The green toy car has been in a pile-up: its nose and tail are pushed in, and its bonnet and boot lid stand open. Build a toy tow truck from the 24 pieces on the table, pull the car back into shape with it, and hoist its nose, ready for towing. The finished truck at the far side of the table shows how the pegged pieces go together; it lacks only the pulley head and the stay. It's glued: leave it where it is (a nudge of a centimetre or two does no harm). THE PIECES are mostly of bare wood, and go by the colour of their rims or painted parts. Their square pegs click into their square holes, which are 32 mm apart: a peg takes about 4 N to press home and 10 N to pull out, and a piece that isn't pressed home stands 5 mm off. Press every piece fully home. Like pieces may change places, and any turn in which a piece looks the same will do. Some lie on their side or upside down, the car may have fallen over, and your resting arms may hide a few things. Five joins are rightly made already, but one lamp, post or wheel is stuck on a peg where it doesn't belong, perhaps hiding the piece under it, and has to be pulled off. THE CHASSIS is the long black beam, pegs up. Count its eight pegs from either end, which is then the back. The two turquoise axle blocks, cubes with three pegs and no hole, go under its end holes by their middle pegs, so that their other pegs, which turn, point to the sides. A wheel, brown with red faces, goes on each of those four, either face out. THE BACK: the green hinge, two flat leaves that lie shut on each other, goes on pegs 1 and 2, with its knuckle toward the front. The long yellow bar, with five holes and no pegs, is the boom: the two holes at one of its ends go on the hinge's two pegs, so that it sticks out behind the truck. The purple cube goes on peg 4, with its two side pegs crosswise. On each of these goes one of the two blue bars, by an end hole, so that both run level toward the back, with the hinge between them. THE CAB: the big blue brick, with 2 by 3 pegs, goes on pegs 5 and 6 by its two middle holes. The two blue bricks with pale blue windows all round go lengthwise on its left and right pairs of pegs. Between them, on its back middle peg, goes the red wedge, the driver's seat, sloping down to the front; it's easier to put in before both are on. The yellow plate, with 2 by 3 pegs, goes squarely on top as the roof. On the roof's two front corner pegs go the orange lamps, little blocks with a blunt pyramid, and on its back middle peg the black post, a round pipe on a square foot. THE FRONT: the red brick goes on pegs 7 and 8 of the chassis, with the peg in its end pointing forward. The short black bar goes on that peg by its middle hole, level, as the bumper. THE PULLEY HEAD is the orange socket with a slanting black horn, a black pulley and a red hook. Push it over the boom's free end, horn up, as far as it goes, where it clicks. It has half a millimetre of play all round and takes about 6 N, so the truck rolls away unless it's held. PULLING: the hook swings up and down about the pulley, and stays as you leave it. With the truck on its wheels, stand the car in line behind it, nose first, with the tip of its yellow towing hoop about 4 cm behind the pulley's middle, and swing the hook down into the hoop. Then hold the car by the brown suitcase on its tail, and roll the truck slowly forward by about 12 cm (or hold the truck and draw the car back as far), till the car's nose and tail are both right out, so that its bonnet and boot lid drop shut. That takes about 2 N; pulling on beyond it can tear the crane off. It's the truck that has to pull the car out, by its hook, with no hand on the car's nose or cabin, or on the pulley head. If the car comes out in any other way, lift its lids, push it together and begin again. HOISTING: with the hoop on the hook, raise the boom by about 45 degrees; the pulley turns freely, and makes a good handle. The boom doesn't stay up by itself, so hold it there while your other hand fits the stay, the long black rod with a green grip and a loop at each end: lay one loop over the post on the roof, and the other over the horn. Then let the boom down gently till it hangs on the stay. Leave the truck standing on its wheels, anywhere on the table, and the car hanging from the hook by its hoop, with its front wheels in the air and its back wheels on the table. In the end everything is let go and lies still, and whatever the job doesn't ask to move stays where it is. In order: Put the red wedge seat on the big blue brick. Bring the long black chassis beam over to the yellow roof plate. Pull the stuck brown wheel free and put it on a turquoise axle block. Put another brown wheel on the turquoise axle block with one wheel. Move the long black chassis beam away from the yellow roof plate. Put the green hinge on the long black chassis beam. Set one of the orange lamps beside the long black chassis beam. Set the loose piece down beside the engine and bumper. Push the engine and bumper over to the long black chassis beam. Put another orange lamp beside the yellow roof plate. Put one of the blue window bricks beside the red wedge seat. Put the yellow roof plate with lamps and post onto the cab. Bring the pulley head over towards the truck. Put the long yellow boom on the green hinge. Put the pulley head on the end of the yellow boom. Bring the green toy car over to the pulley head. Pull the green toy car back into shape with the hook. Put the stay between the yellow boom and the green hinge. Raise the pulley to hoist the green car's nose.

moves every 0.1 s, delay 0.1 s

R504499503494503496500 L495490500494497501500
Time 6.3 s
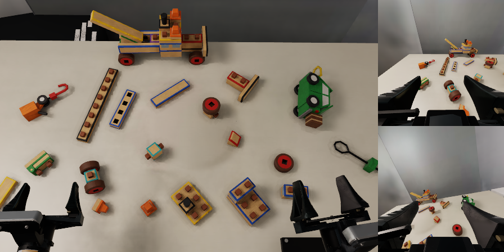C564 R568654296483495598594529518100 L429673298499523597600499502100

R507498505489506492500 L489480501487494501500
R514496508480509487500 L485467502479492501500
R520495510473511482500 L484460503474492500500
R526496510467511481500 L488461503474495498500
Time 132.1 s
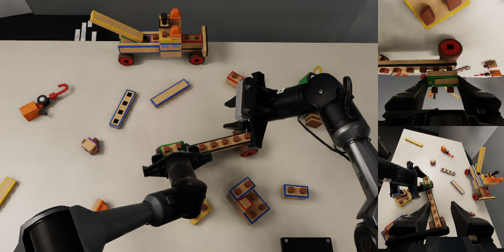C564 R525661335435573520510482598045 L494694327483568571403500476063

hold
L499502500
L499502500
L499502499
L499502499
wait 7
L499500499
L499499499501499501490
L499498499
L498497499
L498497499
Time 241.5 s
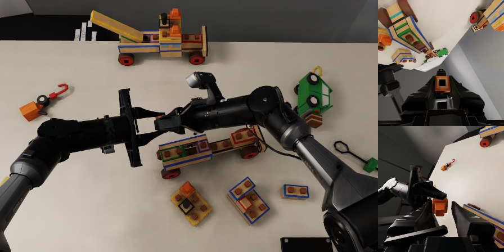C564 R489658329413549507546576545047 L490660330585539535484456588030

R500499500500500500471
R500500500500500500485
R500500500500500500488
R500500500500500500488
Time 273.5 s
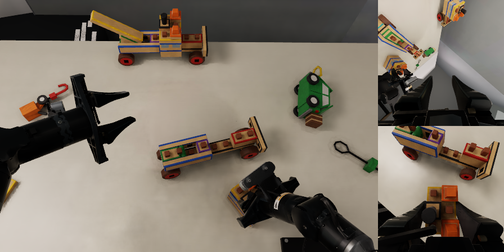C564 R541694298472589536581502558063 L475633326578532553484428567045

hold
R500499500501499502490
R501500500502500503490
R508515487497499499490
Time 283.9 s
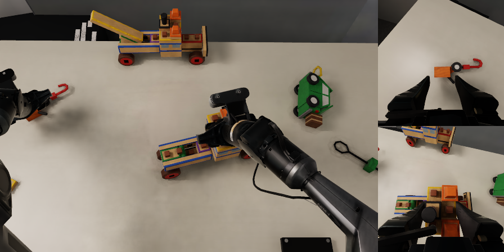C564 R524674334485586549597503525063 L390699360474588540584500554058

R499503501
R499502501
R499502502
R499502501
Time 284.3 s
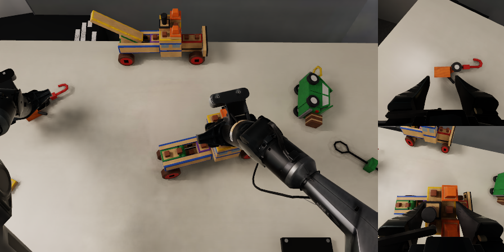C564 R524675334486586549597503524063 L390699360474588540584500554058

hold
hold
hold
hold
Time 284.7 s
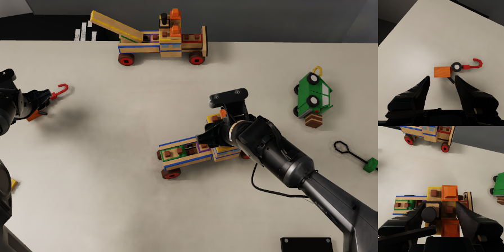C564 R524676334486586548597502524063 L390699360474588540584500554058

R499501501
R499503501
R499505501500499500490
R499506501
R499507501
R499508501501498500490
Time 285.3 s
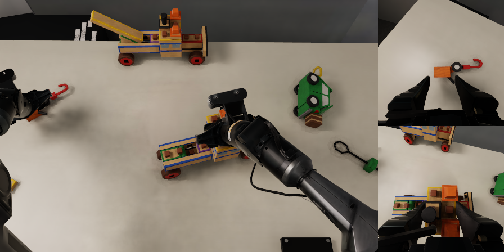C564 R524676335487587548597502524063 L390699360474588540584500554058

R500507500
R500505500
R500504500
R500503500
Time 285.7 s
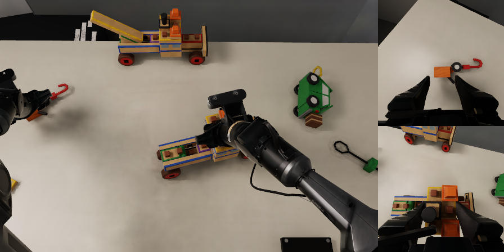C564 R524677335486586549597501525063 L390699360474588540584500554058

R500503499
R500503499
R500502500
hold
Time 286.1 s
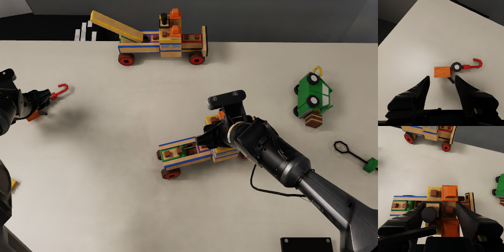C564 R523678335486586549597501526063 L390699360474588540584500554058

hold
hold
R500502500
R500503500499501500490
R500505500
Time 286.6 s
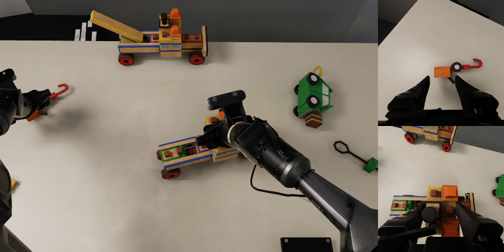C564 R523678335486586549597501526063 L390699360474588540584500554058

R500505500498501500490
R500503500
R500503500
R500503500
R500503500
R500503500
R500503500
R500503500
R500502500
R500502500
R501502499
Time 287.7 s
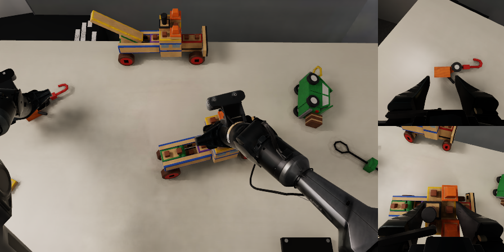C564 R523679335486586548597501526063 L390699360474588540584500554058

R501502498
R501502498
R501502498
R502501497
R502501497
R502501496
R502501496
R502501496
R502501496
R502501496
R502501497
R502501497
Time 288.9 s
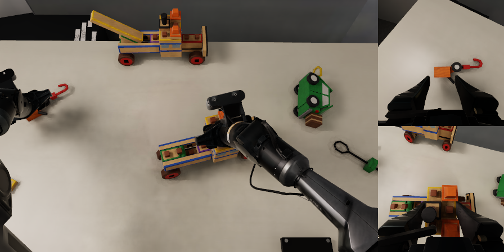C564 R523679335486586548597501526063 L390699360474588540584500554058

R501501498
R501501498
hold
hold
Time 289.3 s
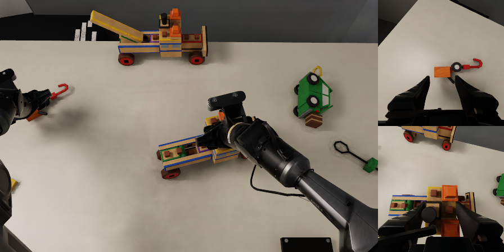C564 R524679335486587548597501526063 L390699360474588540584500554058

R499498501
R499497501
R499498501
R499498501
R499498501
R499498501
R499498501
R499498501
R499498501
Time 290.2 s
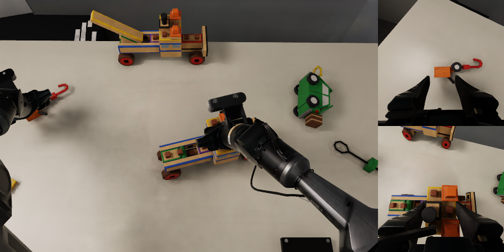C564 R524680334487587547597501525063 L390699360474588540584500554058

R499498501
R499498501
R499499501
R499499501
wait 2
R500499500
R500500499502501501490
R505517493497501498490
R511533487492502495490
R515544482489501492490
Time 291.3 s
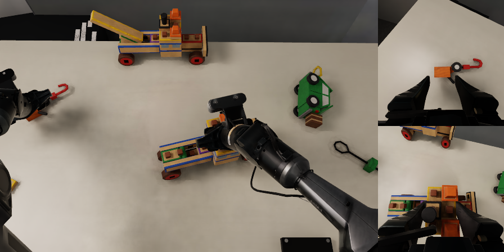C564 R524680334487587547597502524063 L390699360474588540584500554058

R519556478486502490490
R519553478487502490490
R518547479487502491490
R518545480487502491490
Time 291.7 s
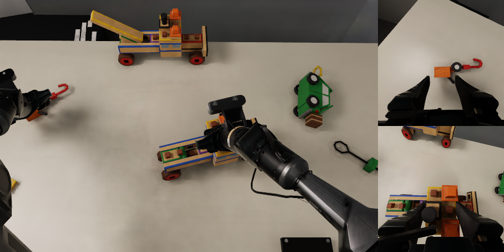C564 R524682334486587548597502525063 L390699360474588540584500554058

R517544480487502491490
R510524488493501495490
R504504497499501499490
R502503499499500499490
R500498501501500500490
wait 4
L498507504
L495514509
L493518511
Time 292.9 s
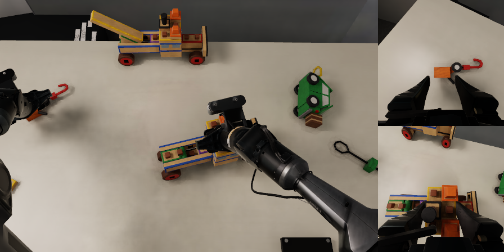C564 R524682334486587548597502525063 L390701361474588539584500554058

L493518510
L495513508
L497508506
L498503503
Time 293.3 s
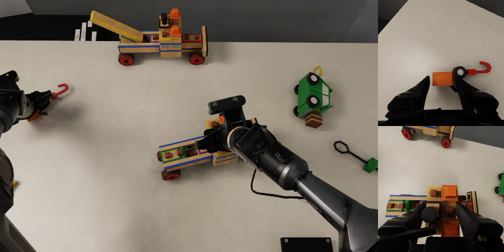C564 R524682334486587548597502525063 L388707364474588539584501554058

L499500502
L499500501501501501473
L499500501501501501473
L499500500500500501485
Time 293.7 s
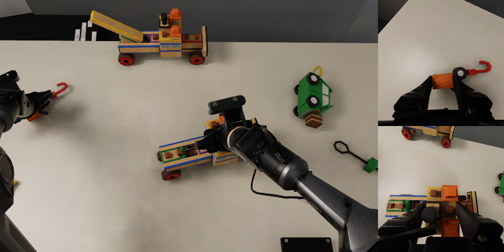C564 R524682334486587548597502525063 L388707365474588540584500554045

L500501499500500500487
L500501499500500500487
L501500499500500500487
L501501499
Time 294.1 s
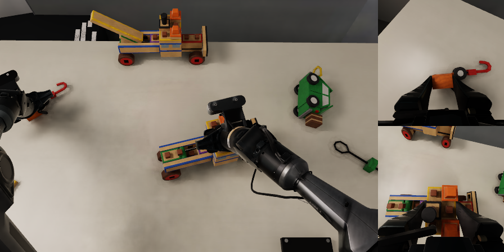C564 R524682334486587548597502525063 L388707365474588540584501554045

L500500499
hold
hold
R500500500500500500515
R499500500500500501515
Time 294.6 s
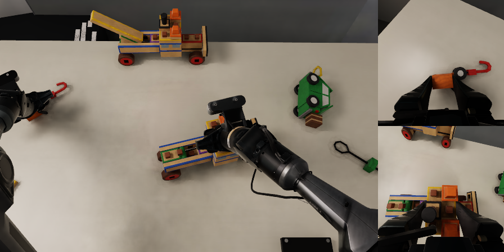C564 R524682334487587548597501525065 L388707365474588540584501554045

R499500500500500501510
hold
R501502498
R501502498
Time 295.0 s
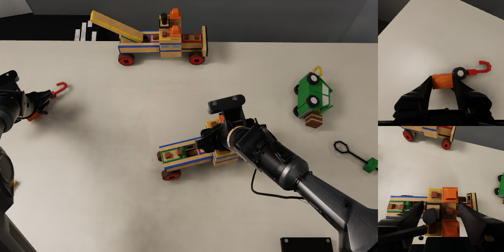C564 R524681334486586549597501525076 L388707365474588540584500554045

R501494497
R502486497
R502480496
R502477497
R502471496
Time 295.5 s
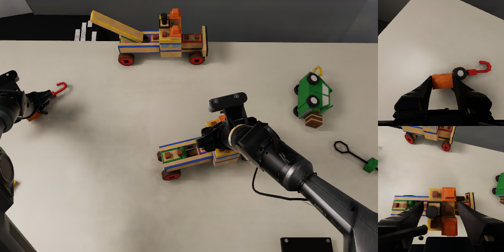C564 R524677334485586549597502525076 L388707365474588540584500554045

R502467495
R502470496
R502476497
R502487498
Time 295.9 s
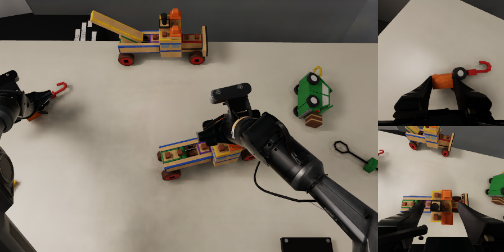C564 R524667333485586549597502525076 L388707365474588540584500554045

R502494498
R501498498
hold
hold
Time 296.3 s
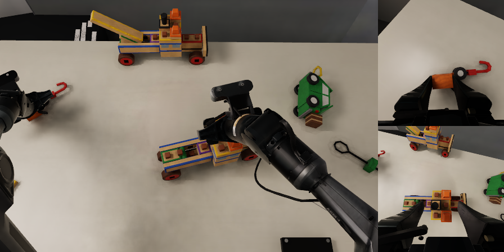C564 R524665333486586549597502525076 L388707365474588540584500554045

hold
hold
hold
L503489499499502500490
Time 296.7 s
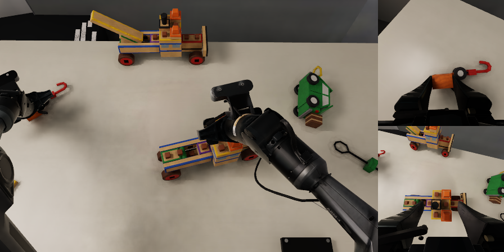C564 R524665332486586548597502525076 L388707365474588540584500554045

L506478498498504500490
L523480496494516500490
L538484496492527500490
L554492495490538499490
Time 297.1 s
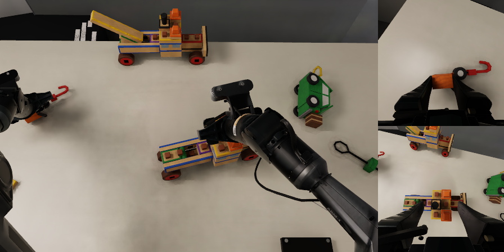C564 R524664332486586548597502525076 L390704362477590537589504546045

L562497494490543498490
L566500491492545497490
L566501489494546497490
L566499488497547496490
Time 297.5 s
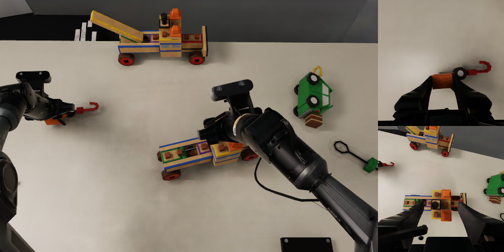C564 R524664332486586548597502525076 L409703359496595532600504500045

L566496488500547495490
L566494487503547493490
L566492487505546492490
L562491487508544492490
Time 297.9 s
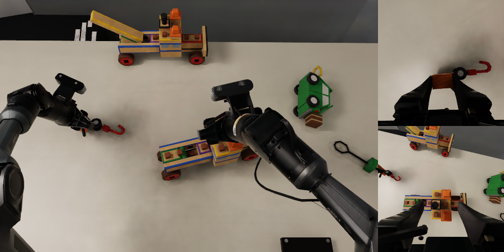C564 R524664332486586548597502525076 L430703354518595526586498449045

L560489487510542492490
L550494489510535492490
L543498491510529492490
L527510495507517494490
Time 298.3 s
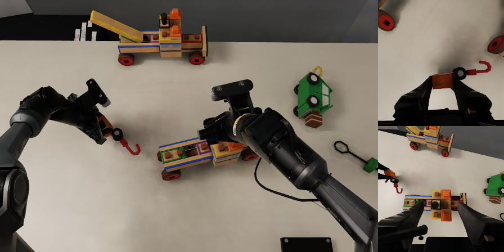C564 R524664332486586548597502525076 L447702349536590523555499417045

L516519499504509497490
L507516502502502498490
L504510504
L503503505
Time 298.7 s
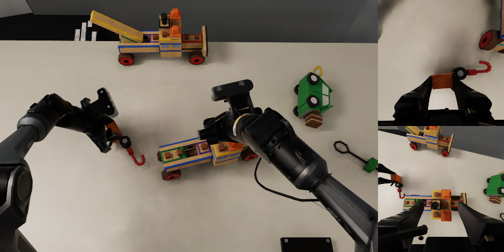C564 R524664332486586548597502525076 L452706347542588521545500410045

L502501505
L502501504
L502501504
L502501503
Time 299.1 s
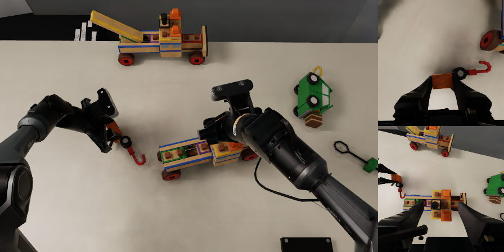C564 R524664332486586548597502525076 L452707347543588522545500411045

L502500502
L501500502
hold
hold
